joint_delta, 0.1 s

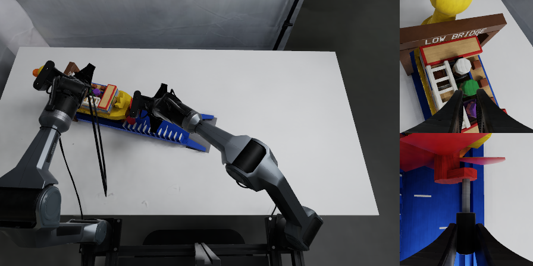R joints 67 138 -119 -11 46 -25, 403 141 89, 43 32 -84, 90 -24 37, 16. L joints -6 91 -73 29 46 -78, 416 358 203, 55 33 -77, 77 -55 32, 12. Camera -6 2 851, 38 -2 -92, -1 -100 2

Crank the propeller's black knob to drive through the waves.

R493509480501502491484 L500500500500500500501
